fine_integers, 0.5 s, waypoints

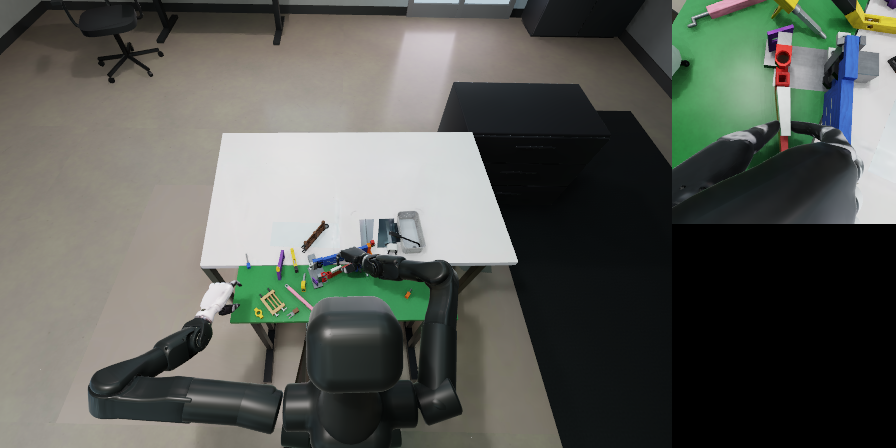R 502 -6 58, -14 47 -87, 93 37 5, 9, tips 3 96 164, 2 128 183, -10 96 122, -27 101 119, -48 106 117. L 360 343 168, 32 -38 -87, 93 -7 37, 56, tips -5 90 166, -4 161 173, 7 110 114, 24 113 115, 42 111 114. Camera -88 40 1249, 56 -3 -83, -4 -100 1
50207,-639,5765,-15032,-22526,-4579,868,255,9639,16424,155,12758,18290,-1044,9593,12163,-2725,10117,11928,-4782,10594,11746,35954,34270,16827,19891,17096,-121,5619,-527,9007,16622,-381,16122,17317,661,10974,11420,2430,11254,11544,4229,11063,11363

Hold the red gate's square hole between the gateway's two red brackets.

50100,-798,5564,-15174,-22414,-4538,0,255,9601,16442,155,12768,18294,-1043,9594,12159,-2725,10117,11928,-4782,10594,11746,35959,34272,16831,19906,17081,-124,6238,-527,9007,16622,-381,16124,17316,661,10974,11419,2430,11254,11543,4229,11063,11363
